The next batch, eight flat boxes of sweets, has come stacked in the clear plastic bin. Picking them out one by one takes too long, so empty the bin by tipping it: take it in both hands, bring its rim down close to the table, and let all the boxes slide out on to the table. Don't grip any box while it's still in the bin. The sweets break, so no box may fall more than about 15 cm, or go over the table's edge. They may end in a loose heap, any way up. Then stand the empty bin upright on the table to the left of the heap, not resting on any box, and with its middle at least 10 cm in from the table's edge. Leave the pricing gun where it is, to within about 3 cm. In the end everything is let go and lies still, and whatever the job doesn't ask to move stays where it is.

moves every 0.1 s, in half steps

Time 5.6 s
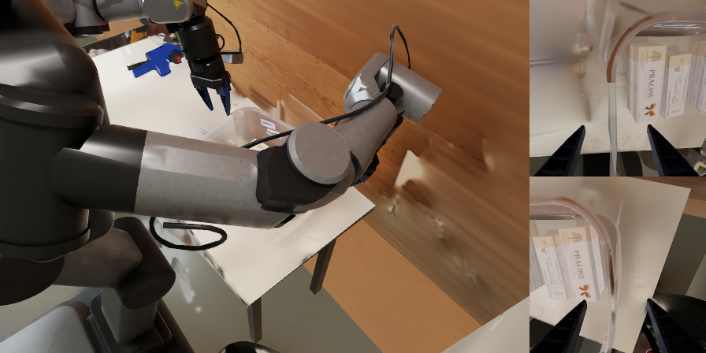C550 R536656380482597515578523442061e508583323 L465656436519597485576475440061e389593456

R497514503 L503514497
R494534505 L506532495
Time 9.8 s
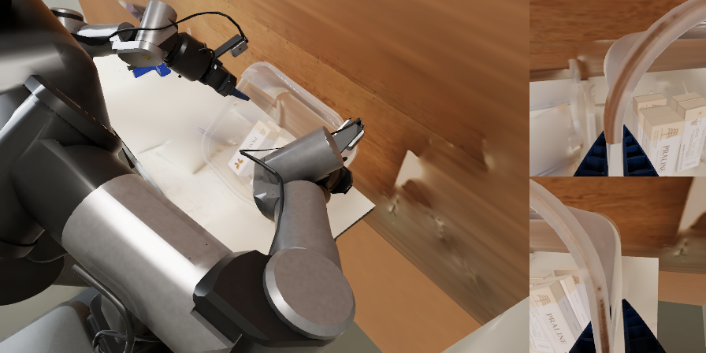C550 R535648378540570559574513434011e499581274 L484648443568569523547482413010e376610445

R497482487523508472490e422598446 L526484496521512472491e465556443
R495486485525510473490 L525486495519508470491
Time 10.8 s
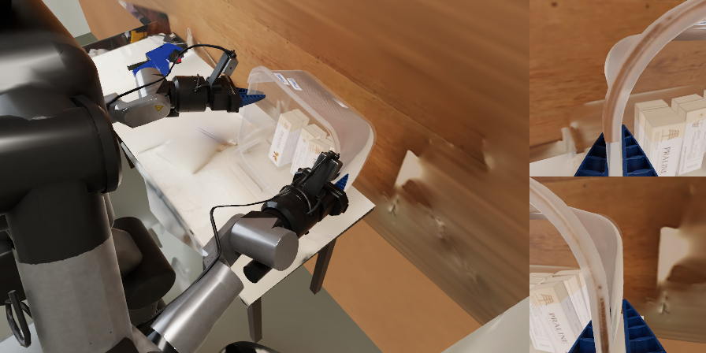C550 R541648376565522573574502433012e453622276 L495648445592521534536494407009e369632399

R508510506514500483490 L513514497513502481492
R507508508510500484490 L510510497511502485492e508502482
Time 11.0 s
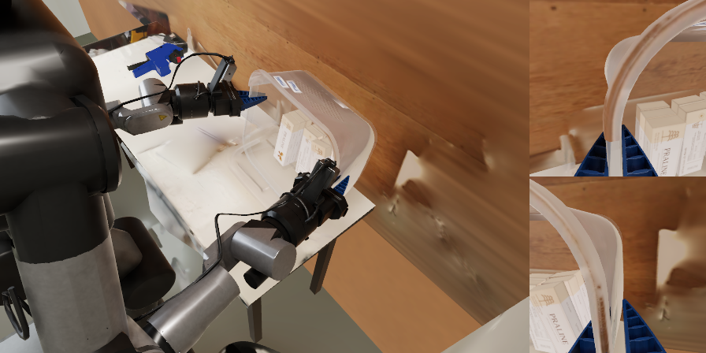C550 R542650377567515573574501433011e451624279 L496649445593514534535496406009e369632398

R505504509510498484490 L507510496508500488492
R505498512508498485490 L507506499506500489492
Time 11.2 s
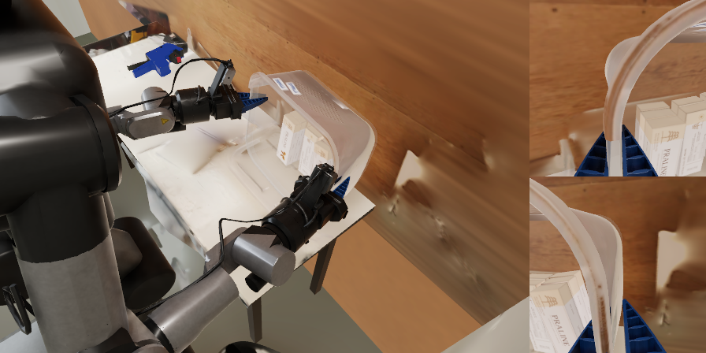C550 R543651377567510574574500433011e450625281 L497650445593509535535497407009e370632397

R503498510507498486490 L509508498506502489492
R503494510508498485490 L509500498509502489492
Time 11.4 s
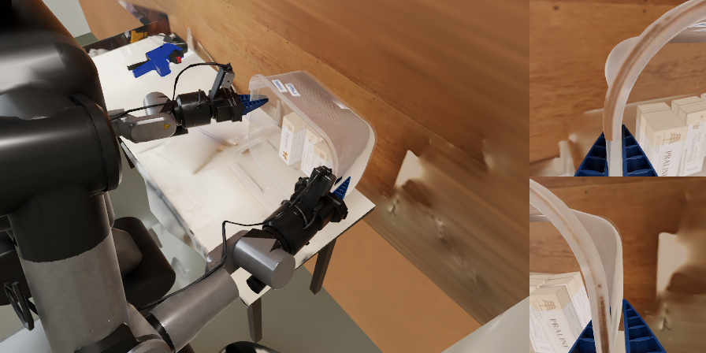C550 R544652378567505574574498433011e450626283 L497651446593505535535498406009e371633398

R503490510508498485490 L509496498509502489492
R502488509507500486490e518500506 L509492498509502489492
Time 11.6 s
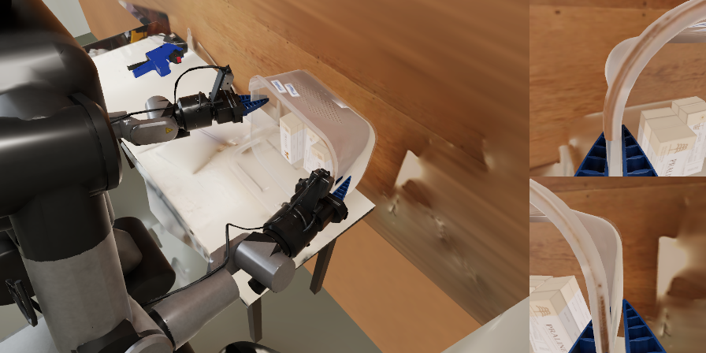C550 R544652378568500574574497432011e450627285 L498651446594500535535498406009e372633399

R504486507507500486490e523498502 L510490497509502489492
R495488504508496488490 L503490492509502489492
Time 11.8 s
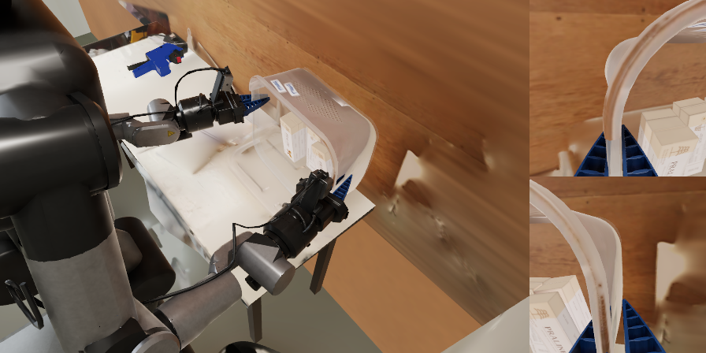C550 R544651378568496573573497432011e452626285 L498651447593496535535499406009e373632399

R489488499508496485490 L497490487511502488492e494498526
R486490496508498485490 L491492484511502488492e489496530
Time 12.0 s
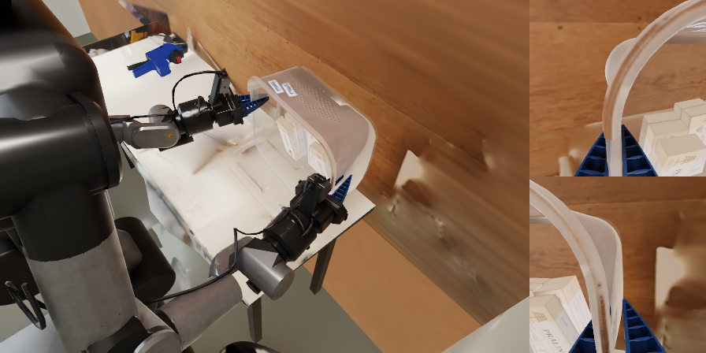C550 R544650377567491573573496432011e452626285 L497650446593490535535501407009e372632401

R483490496507498486490 L488494484508502491492
R481490493505498485490e509496492 L489494481509502489492
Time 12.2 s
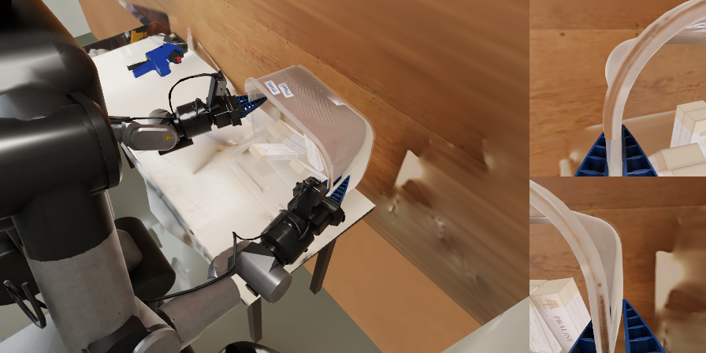C550 R542649376567486573573495432011e452627285 L496649445593485535536502407009e372632403

R478490490507498483490e512496492 L485496479511502488492
R475496490507498483490 L483498477511502488492
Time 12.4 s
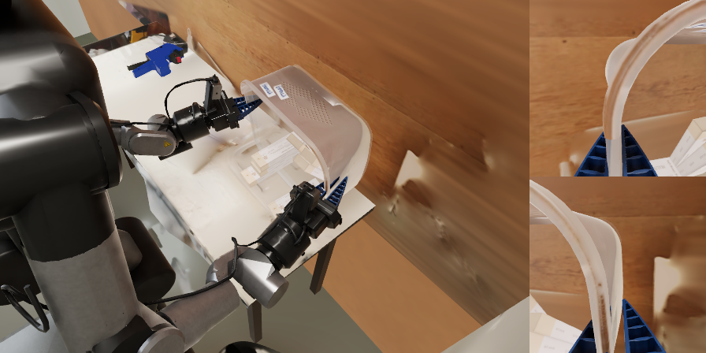C550 R541649375566480572573493432011e453626285 L494648443592480535536503407009e372632403

R474492488510498481490 L480494477514502485492e501498520
R480496496505498488490 L488498484509502492492e500496524
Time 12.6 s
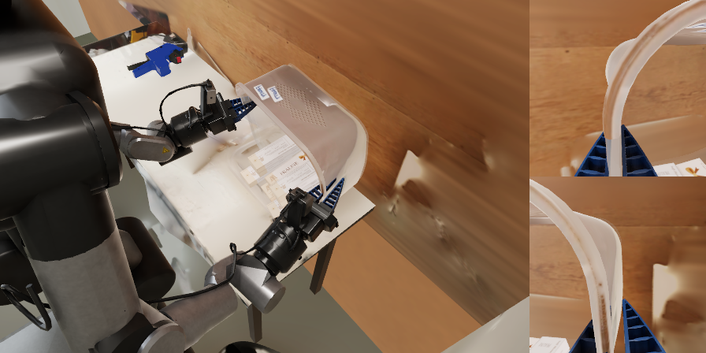C550 R539648373565474571572492431011e453627286 L492648442590474534536504407009e372632404

R481486493505498488490 L490490482509504492492
R474472488510498481490e510496497 L483478477514502485492
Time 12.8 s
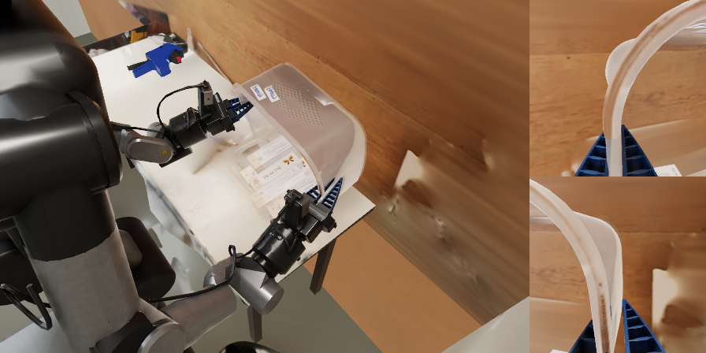C550 R537646372564469570572491431011e453627286 L490645441589469533536506407009e372632406

R471466485511498480490e513496497 L481470474517502483492
R471464488510496478490 L481468474515502484492
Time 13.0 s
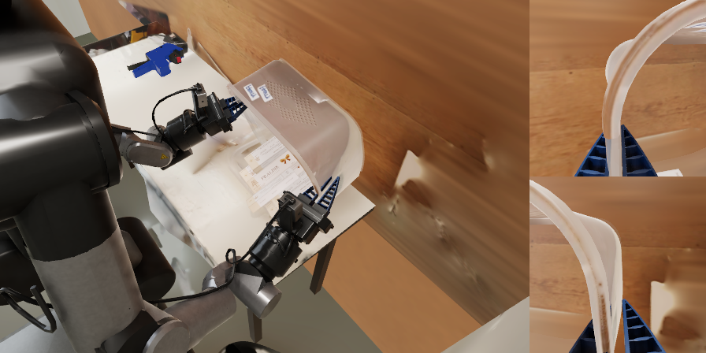C550 R535642370562461569571489430011e454627286 L488642439587461531537508407009e372632406

R474460488509498479490 L483464477514502485492
R477460491508498482490 L486466481512502487492e499496520
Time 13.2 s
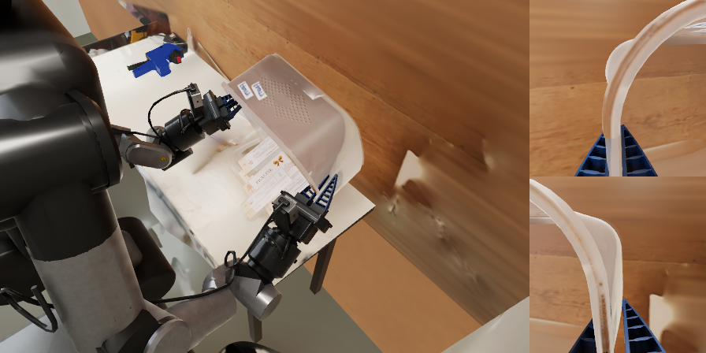C550 R533638369559455567570487430011e454627286 L486638437584454530538509408008e372632406

R483452496504498489490 L493456485508502493493e484496522
R490446501 L501450489
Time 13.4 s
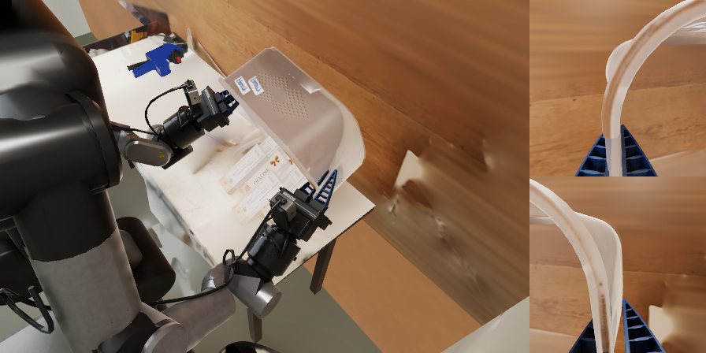C550 R532633369558453566570487430011e453626285 L486632437583452529538510408008e371631408

R491438502 L499444490
R491438502e496484461 L499444490
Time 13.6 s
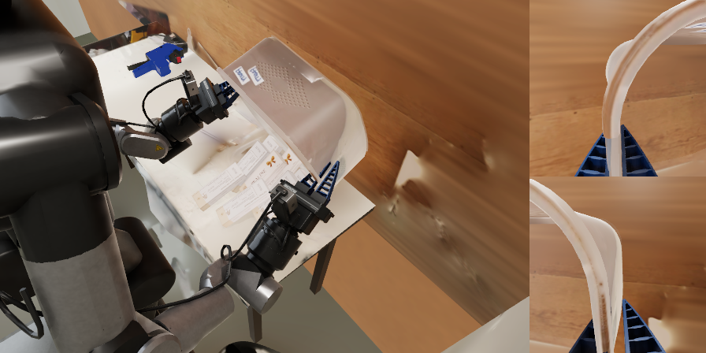C550 R532627369558452566570487429011e452625281 L486626437583452529538510408008e367631408

R490436501e497482463 L499442490
R489436502 L498442491
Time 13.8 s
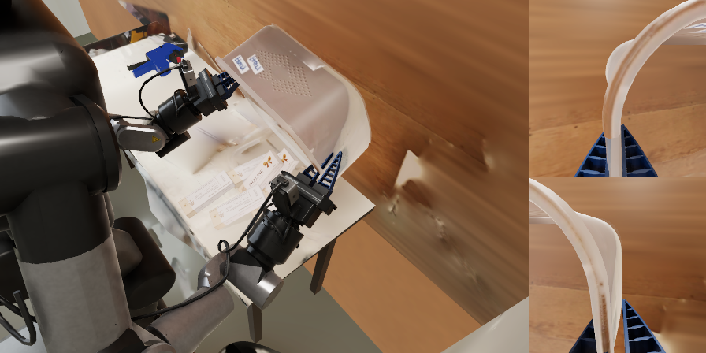C550 R532620368558452566570487429011e452623277 L486619437583452529538510408008e365631408

R490450503 L499458493e482494510
R491466502 L501472492e488496513
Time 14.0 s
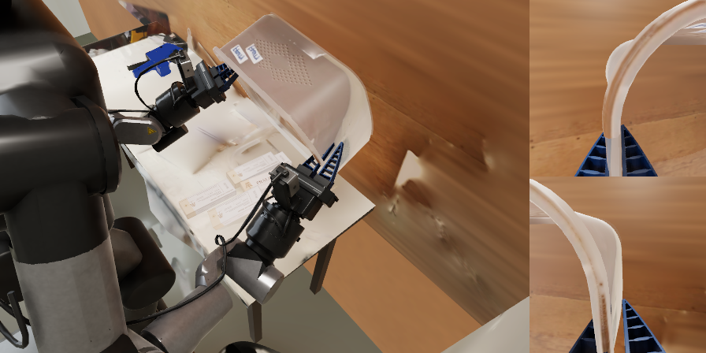C550 R532615369558452566570487430011e451622276 L485614437583452529538510408008e363630408

R493486501 L503492492
R493496501 L503502492
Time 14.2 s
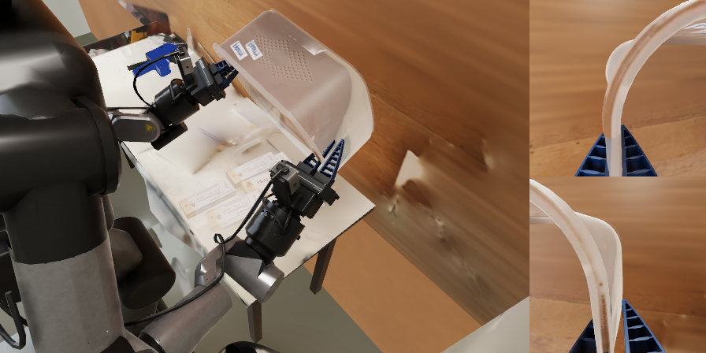C550 R532613368558452566570487430011e451622275 L485613436583451529538510408008e363630409

R494504502 L502510493
R494504502 L502510493
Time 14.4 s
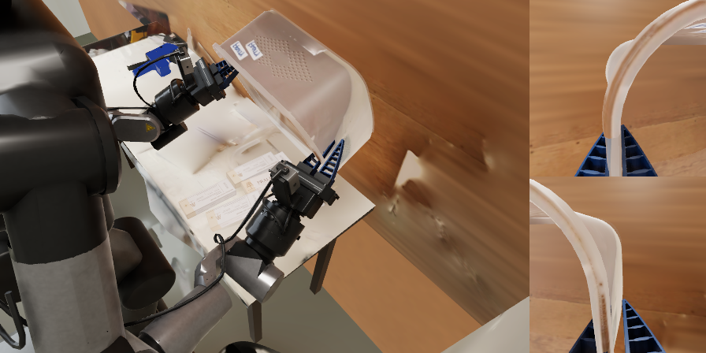C550 R532613368558452566570487430011e451622275 L485613436583452529538510408009e363630409

R494502502 L502510493
R494502502 L502508493
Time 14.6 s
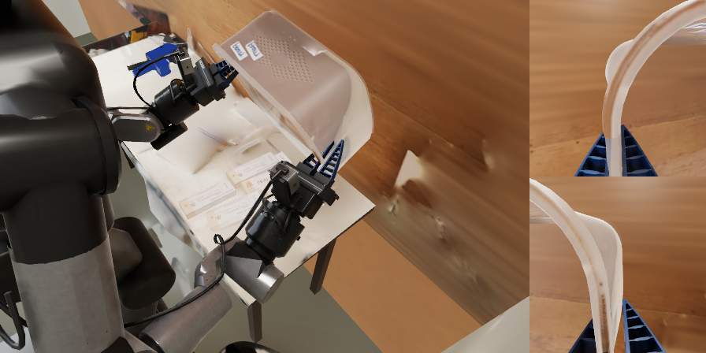C550 R532614368557452567570486430011e451622275 L485613436583452528538510408009e363630409

R494502502 L503506495
R495500504 L503504495
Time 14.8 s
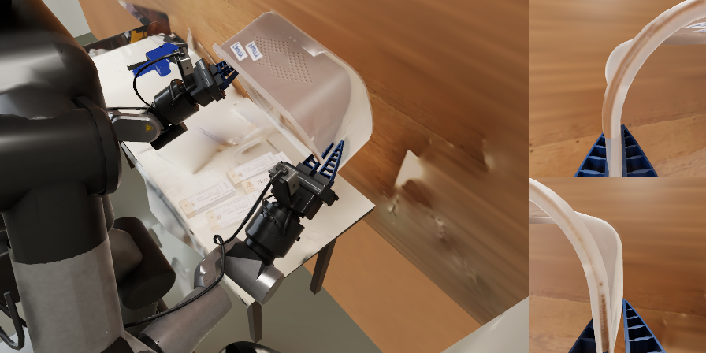C550 R532614368557453567570486430011e451622274 L485613436583452528538511408009e362630409

R497500503 L503504495
R497500503 L503504495
R501498507497498503490 L506502498498502504492
R503496510495498507490 L510500502497502508492
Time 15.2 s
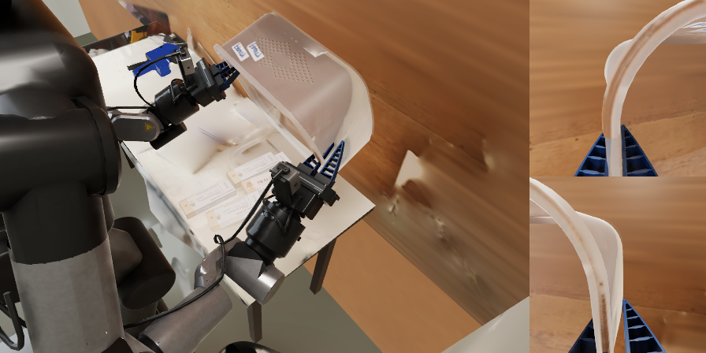C550 R532614369558455568570486430011e451621274 L486614437584454528537511408009e362630409

R507496526490498516490 L512500516489500518492
R509502538484498524490 L511504528482498526492
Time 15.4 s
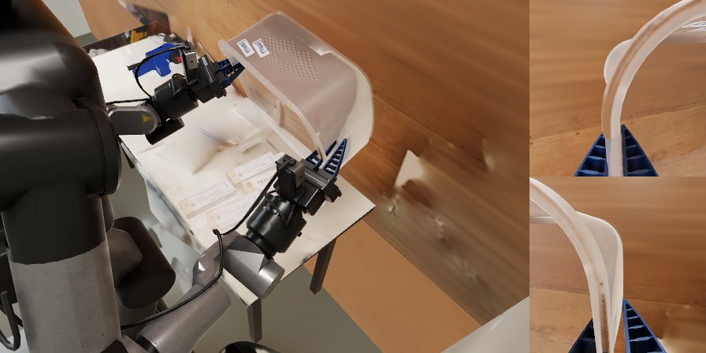C550 R534615372561463570572488431011e450621274 L487615439588463531537509407009e361630406

R507510557479496531490 L505514546478496530492
R506520574478494535490 L501524560473496533492
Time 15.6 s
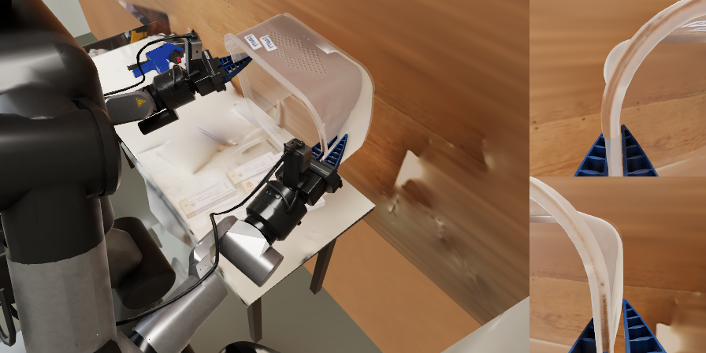C550 R535618377564478574574490433011e447623276 L488618445591477534537506407009e361631400

R495526580478494535490 L487530564472494535492
R488528581478494535490 L478532564471494533492
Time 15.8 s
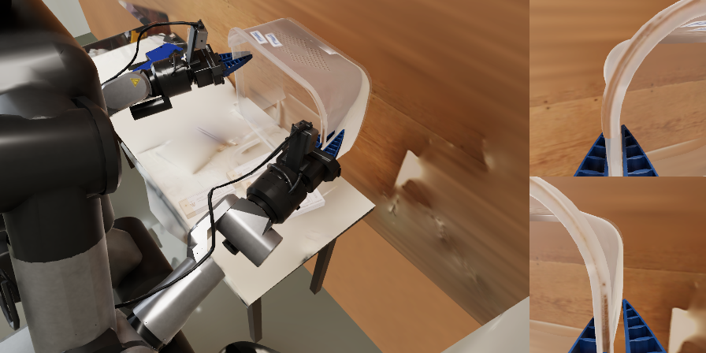C550 R535623385564494576576493435011e444626284 L486622452592494538538502408010e364632392

R471508562477494538490 L463516545471494533492
R458484544479494537490 L454492526471494533492
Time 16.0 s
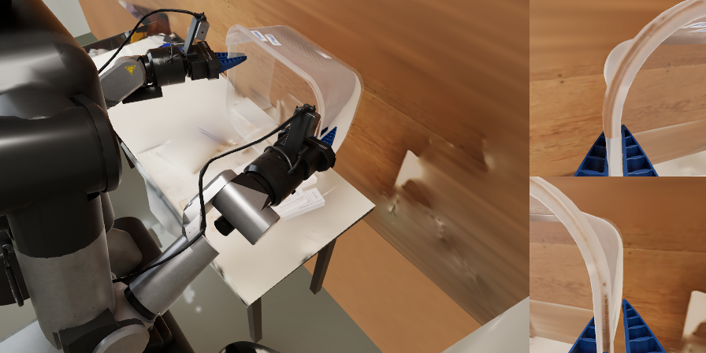C550 R532625390563512577578497437011e440630294 L481625456591512540540497409009e367632391

R464466523480496535490 L462472509473496533492
R474464512479498537490e560508557 L476470500472498532492e546504563
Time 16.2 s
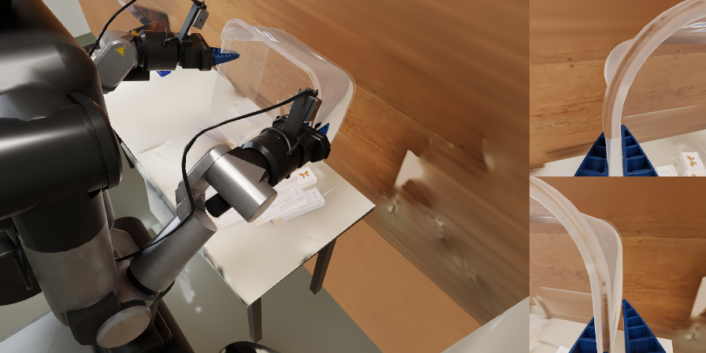C550 R528625392559529575578503438011e442631301 L477624456587529539543492410009e371632394

R482466507479500534490e600500543 L487470498475500529492
R485476507476498531490 L495476497475502529492
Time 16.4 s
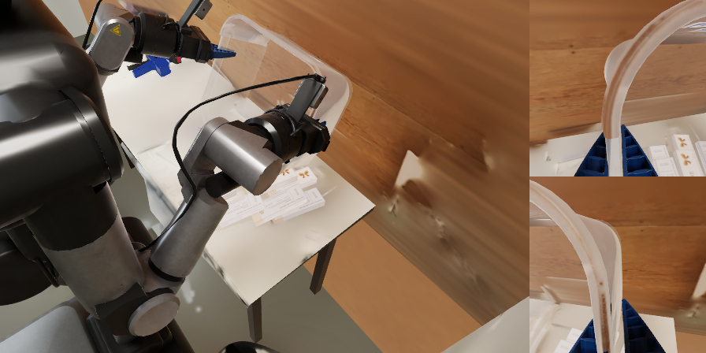C550 R527624391555544571577507437010e451631306 L475624456582544535544489411009e377632404

R482488516475496532491 L490486506474502531492e539466643
R478492527475496532491e711416460 L486492517474502531492e460410727
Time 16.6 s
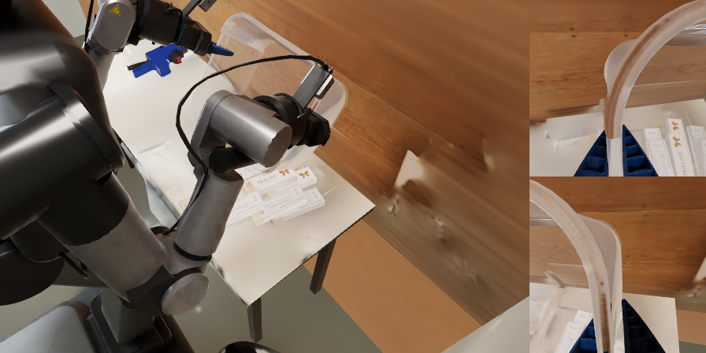C550 R525623392549556567576512436011e464627309 L473623457577557530546483413010e379627420

R467504542475496535491e765342409 L476506531476504534492
R456528541463494537490e747304443 L465522536474506538492e449360668
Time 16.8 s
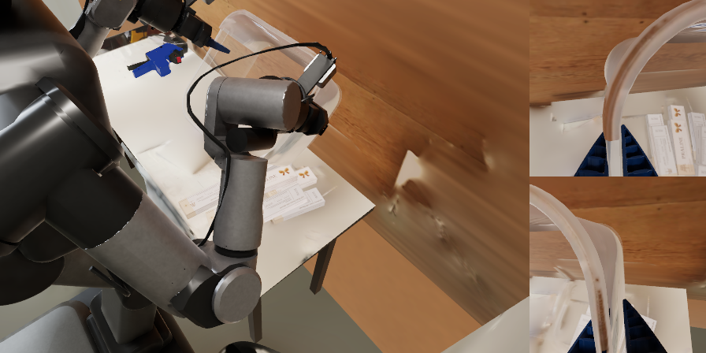C550 R521624397540565564575516436012e485616304 L470625461568570524549482415009e372614441

R448544544459498541489e685312515 L459530541473504536492e472384606
R453544546459500538488e614350571 L460532542473504533492
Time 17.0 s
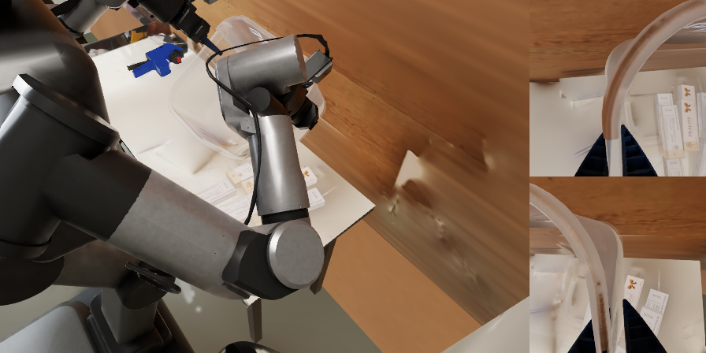C550 R515629401528580553572519433012e501600306 L464630466557581516551481416009e370603451

R452540557468498533489 L457536548471502533492
R444542567472498535490 L449542554471500533492e502422543
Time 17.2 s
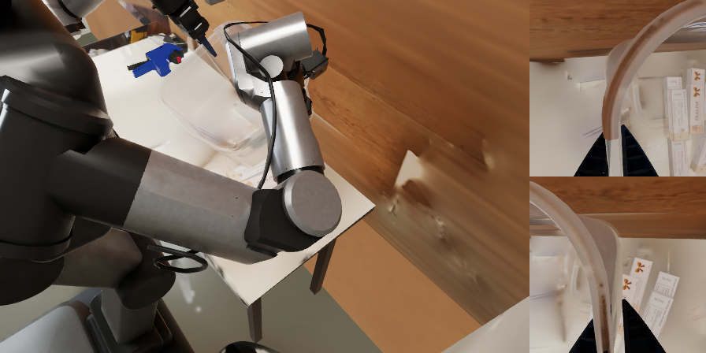C550 R510635406518588543570520431011e505592316 L459635471546589506553479418009e370595456

R430552563472498538490e499462609 L438552554469498535492
R423556558473500536490 L431556549471498533492
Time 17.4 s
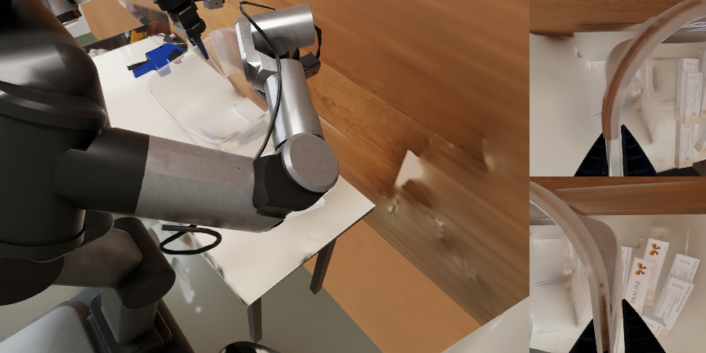C550 R503641412505594533567521429011e504589327 L451641477533594497556478420009e371589459

R414554556475500532490 L423552548472498529492
R405548555479500528490 L417548548477498525492
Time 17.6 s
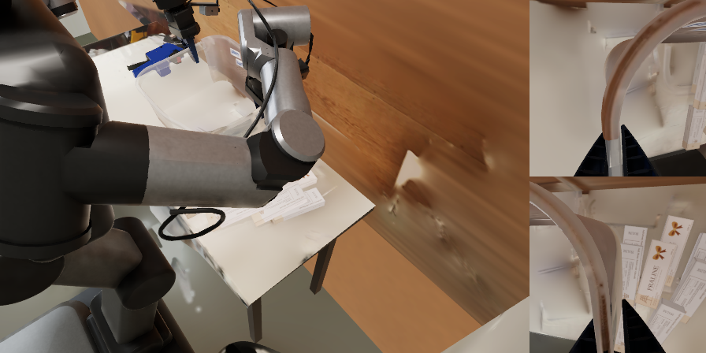C550 R494647418495597525565522427011e500589337 L442646482523597488558477422009e371584461

R402528561489500515490 L412528552486498512492
R397512567497500505490e462482572 L409512557
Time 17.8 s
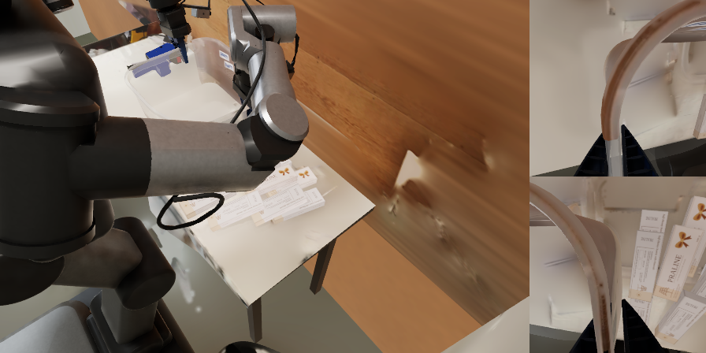C550 R484650424492597522564522426010e496589345 L432649488519597485559477423009e370581461

R415542555e465496551 L429544546e466486500
R440578538 L452582530e486504496
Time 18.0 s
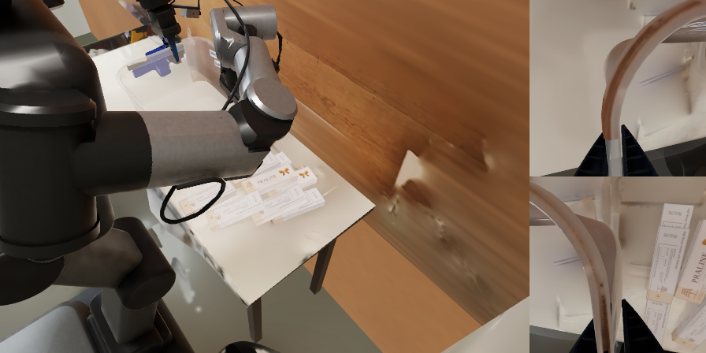C550 R478655429492597522564522427010e492589350 L425655493520597486559477423009e367580461

R465596517 L475598508
R483596504 L495596497
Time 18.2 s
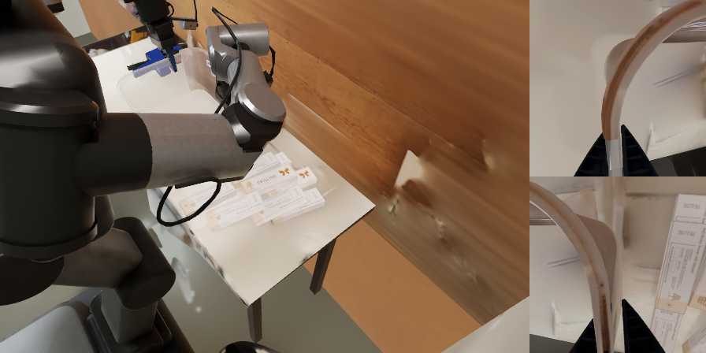C550 R475665430492597522565522427010e489592352 L423665495519597486560477423009e367583460

R493574498 L506574492
R490554498 L505552493
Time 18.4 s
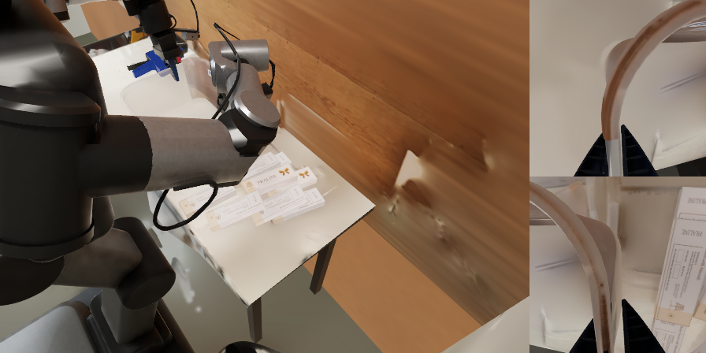C550 R475672430492597522564522427010e487595352 L423672494519597485559477423009e369587459

R493534504 L506532495
R493524504 L506522495
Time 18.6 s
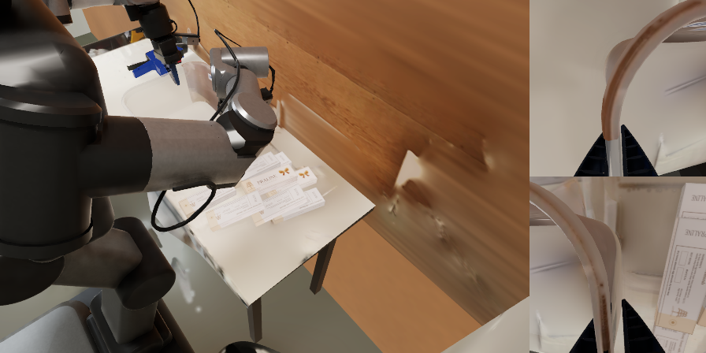C550 R475675430492597522564522427010e486596352 L423675494519597485560477423009e370588459

R494510502 L509510495e507496502
R493502501 L509502495e504492505
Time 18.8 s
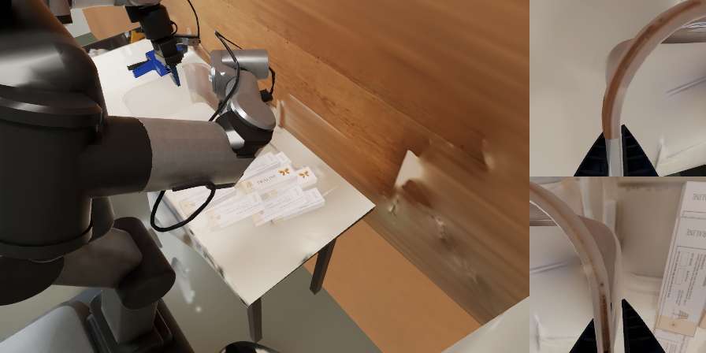C550 R475676430492597522564522427010e485597352 L423676494519597485560477423010e371588459

R494500502 L506502495
R493500504 L506502495
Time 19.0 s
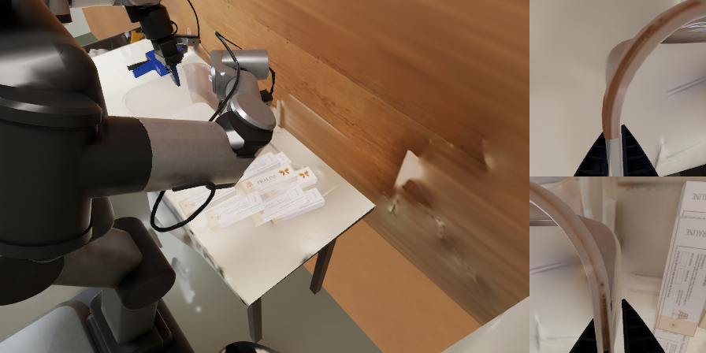C550 R475676430491597521564522426010e485597352 L423676494519597485560476423010e371587459

R493498504 L506500495
R493498504 L506500495
R494498502 L508502493
R494498502 L506502495
R494498502 L506500495
R494498502 L506500495
R494498502 L506500495
R497498503 L507500496
R497498503501500502521 L507500496499500498521
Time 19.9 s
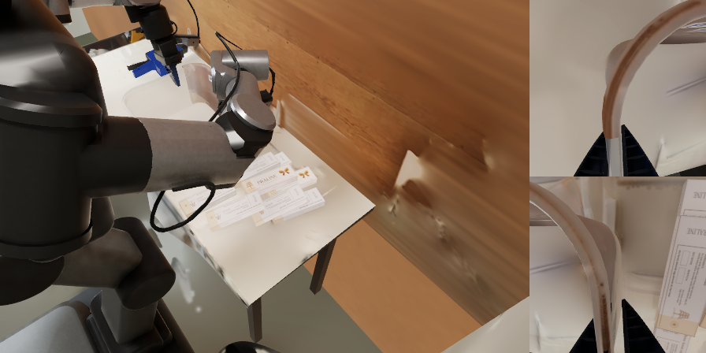C550 R474676430491597522564523426012e485597352 L423676494519597485560476424012e371587459

R497498503501500502521 L506500495499500498521
R500500497499498498515 L506500495499500498515
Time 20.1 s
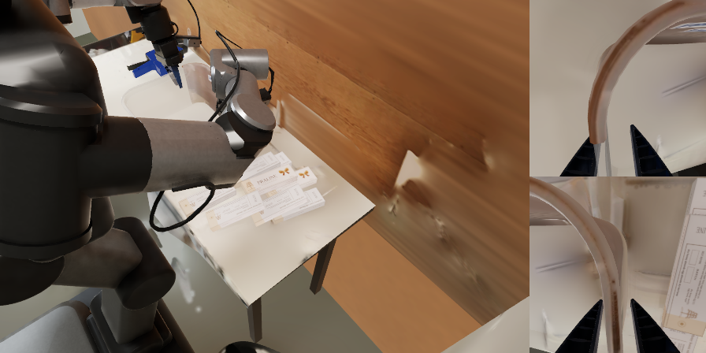C550 R473675431489597523564525427029e485597352 L424676493520597484559475423028e371588459

R508506491
R508504493 L498500504
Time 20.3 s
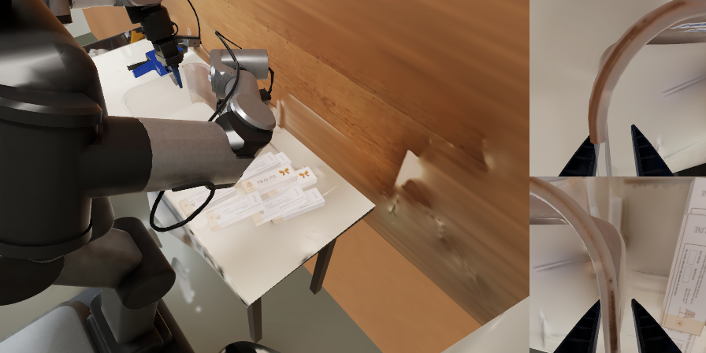C550 R473676431490597523564524427030e485597352 L424676493520597484559475424029e371588459

R505504496
R503502497
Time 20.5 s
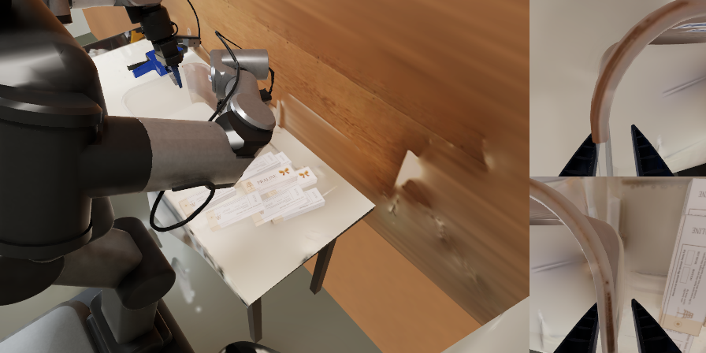C550 R474676431490597522564523427030e485597352 L424676493520597484560475424029e371587459

R503488495500500500525 L498486504500500500526
R505476493500500500525 L497474505500500500526
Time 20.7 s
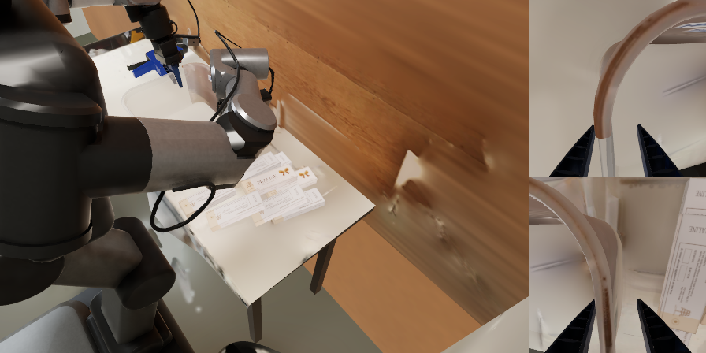C550 R474675430490597522564523427047e486596351 L423675494520597484560475424047e370587460

R506448489500498500514 L492446509500500500514
R508426485 L488426510
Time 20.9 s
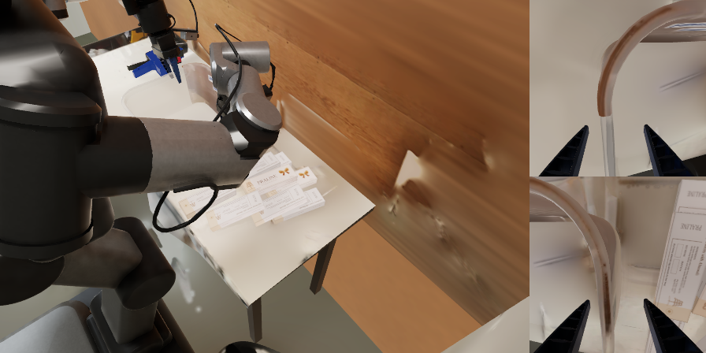C550 R475669428490597521565522427054e489594350 L422669495520597484560475424054e369584460

R512414487503494500500 L486416515
R511416485503490500500 L486418512
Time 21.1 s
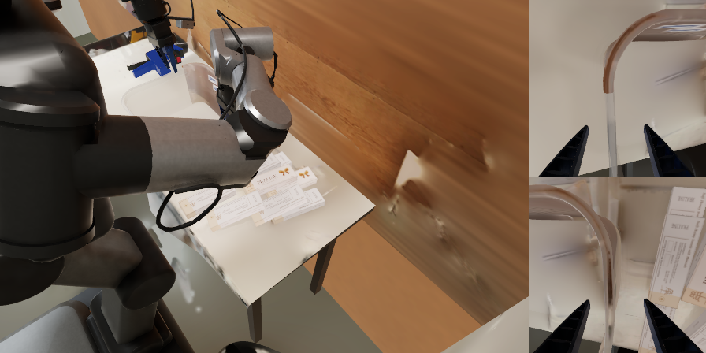C550 R476660426489597521566523429054e492592348 L420660496520597484560475424054e366579461

R508436491502492499500 L491438511e485452507
R506458495 L495460507e491460505
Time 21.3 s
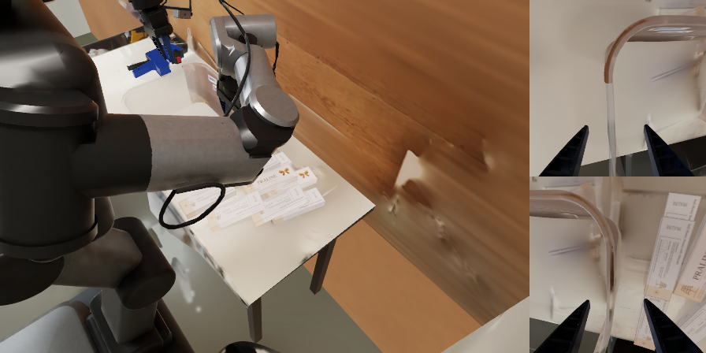C550 R476655425489597521568523430054e494589348 L419654497520597484560475424054e365575462

R502480499e513478497 L495482504
R503492500e509484498 L500494500
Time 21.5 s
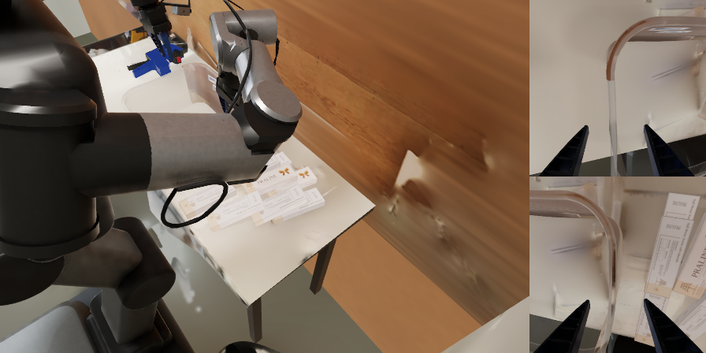C550 R476653425489597521568523430054e495587348 L419653497520597484560475424054e365573462

R503498500
hold
